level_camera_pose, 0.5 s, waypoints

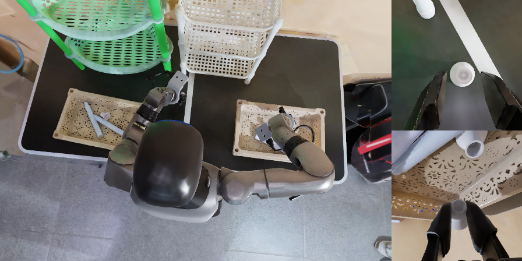R 328 806 224, 45 87 21, -41 0 91, 17. L -46 893 370, 31 85 42, 82 -2 -57, 39. Camera 920, 2 97 24, 100 -2 0
R582702306545587521459500591017 L488723343531585542582498443039

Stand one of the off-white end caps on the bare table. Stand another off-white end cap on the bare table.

R582702306545587521459500591000 L490710342533584542580499440040
